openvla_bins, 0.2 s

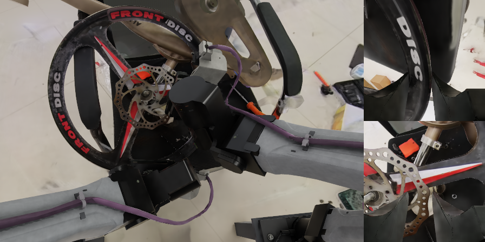R -13 -65 512, -27 -64 72, 92 6 39, 32. L -103 123 549, -2 -8 100, -3 100 8, 30. Camera 1044, 5 -42 -90

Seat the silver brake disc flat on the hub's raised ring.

128 127 132 128 128 129 96 128 128 128 128 128 128 0
